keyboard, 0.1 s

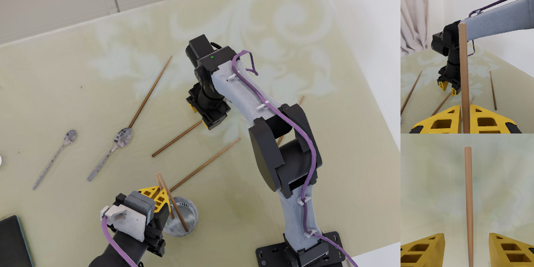R 7 1034 330, -19 97 -16, 60 -1 -80, 36. L -70 744 97, 45 24 86, 89 -16 -42, 3. Camera 1060, 0 96 26, 100 0 0

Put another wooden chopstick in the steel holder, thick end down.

R> f2 L> x3
